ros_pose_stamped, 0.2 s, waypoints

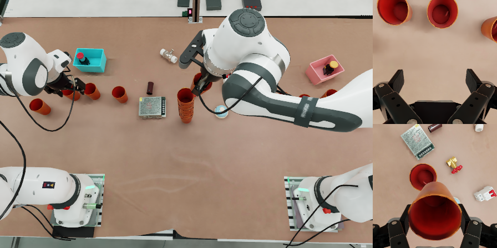R 345 -12 374, 16 22 -96, 84 -55 2, 68. L 390 534 199, 2 0 -100, 12 -99 0, 88. Camera -39 29 1061, 32 2 -95, 1 -100 -1
right_pose: {position: {x: 0.3452, y: -0.0121, z: 0.3744}, orientation: {x: -0.871, y: -0.473, z: -0.122, w: 0.057}}
right_gripper: {position: 0.0677}
left_pose: {position: {x: 0.3898, y: 0.5344, z: 0.1987}, orientation: {x: -0.998, y: -0.060, z: -0.008, w: 0.002}}
left_gripper: {position: 0.0884}

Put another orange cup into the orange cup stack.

right_pose: {position: {x: 0.3505, y: 0.0351, z: 0.3632}, orientation: {x: -0.868, y: -0.480, z: -0.112, w: 0.064}}
right_gripper: {position: 0.0279}
left_pose: {position: {x: 0.3871, y: 0.6262, z: 0.1704}, orientation: {x: -0.987, y: -0.159, z: -0.013, w: 0.002}}
left_gripper: {position: 0.0886}
